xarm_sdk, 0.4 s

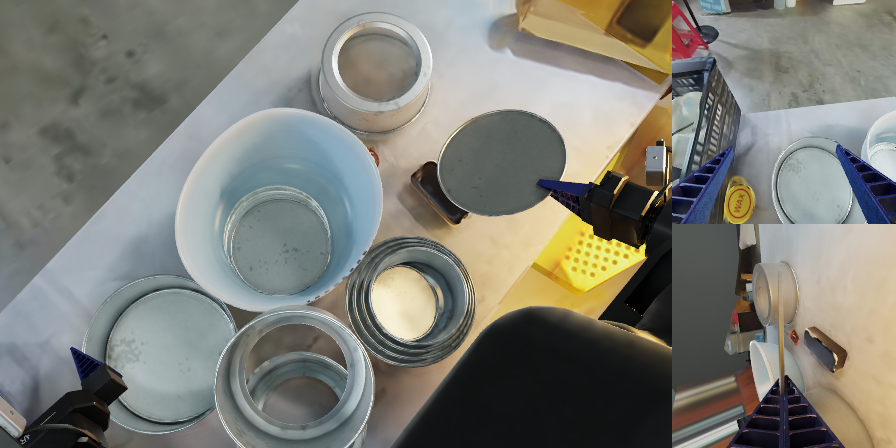R 143 -401 160, 90 4 -44, -44 -1 -90, 3. L 443 219 308, 81 -13 -57, -13 -99 3, 103. Camera 190 3 1087, 15 -18 -97, -76 -65 0
right.set_servo_cartesian([143.0, -400.7, 160.3, -116.0, 0.4, -87.8])
right.set_gripper_position(24)
left.set_servo_cartesian([443.4, 219.2, 308.4, 177.1, -55.3, -5.2])
left.set_gripper_position(850)

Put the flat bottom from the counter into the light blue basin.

right.set_servo_cartesian([227.6, -325.9, 207.7, -113.8, -0.4, -73.2])
right.set_gripper_position(0)
